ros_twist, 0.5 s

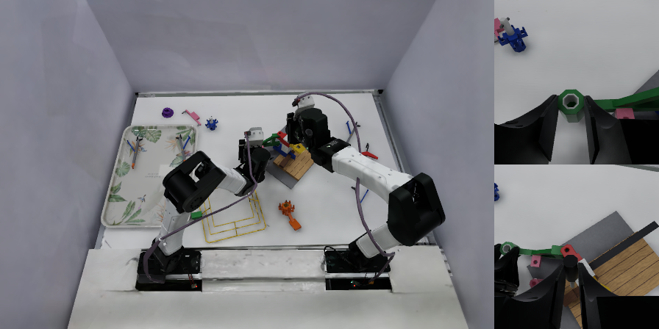R 408 -97 201, 86 29 -42, 30 -95 -4, 14. L 418 51 86, 97 16 -17, 15 -99 -7, 28. Camera -173 54 959, 50 0 -87, -1 -100 0

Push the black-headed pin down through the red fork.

right_twist: {linear: {x: 0.018, y: 0.022, z: -0.022}, angular: {x: 0.10, y: -0.48, z: 0.01}}
right_gripper: {position: 0.000}
left_twist: {linear: {x: 0.000, y: 0.000, z: 0.000}, angular: {x: 0.00, y: 0.00, z: 0.00}}
left_gripper: {position: 0.000}
